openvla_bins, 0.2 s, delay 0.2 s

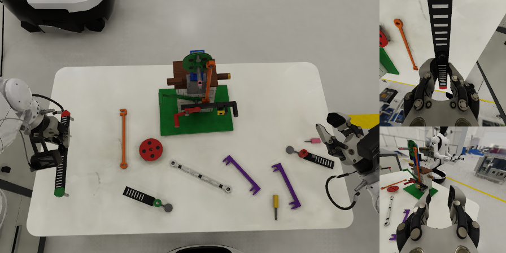R 337 -11 693, -63 -74 23, 78 -61 16, 39. L -379 42 838, 15 44 89, -98 19 7, 25. Camera 897, 0 -39 -92

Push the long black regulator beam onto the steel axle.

115 132 127 140 125 118 81 143 129 120 125 138 119 0
